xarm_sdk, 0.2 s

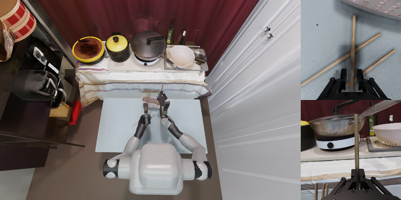R 575 -59 325, 99 8 14, 10 -99 -9, 5. L 425 69 52, 32 3 -95, 10 -100 0, 18. Camera 55 46 1390, 38 -1 -92, 2 -100 2
right.set_servo_cartesian([574.9, -59.0, 324.9, -32.2, -80.6, -142.6])
right.set_gripper_position(58)
left.set_servo_cartesian([424.7, 68.6, 52.3, 179.9, -19.0, 5.5])
left.set_gripper_position(211)

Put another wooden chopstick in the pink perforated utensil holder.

right.set_servo_cartesian([573.7, -58.8, 315.5, -32.4, -80.6, -142.4])
right.set_gripper_position(0)
left.set_servo_cartesian([424.9, 67.7, 46.8, 179.9, -19.0, 5.5])
left.set_gripper_position(202)
